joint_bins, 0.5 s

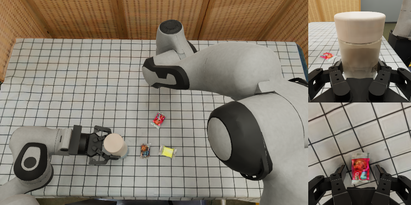R joints 9 42 12 -102 -13 142 0, 611 -19 17, 0 0 -100, -27 -96 0, 55. L joints -56 -79 125 -164 37 136 55, 277 140 88, 3 -95 -31, -100 -3 0, 60. Camera 157 -1 863, 36 3 -93, 7 -100 0

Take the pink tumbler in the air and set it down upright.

128 127 128 127 128 128 128 8 128 128 127 128 127 128 128 255
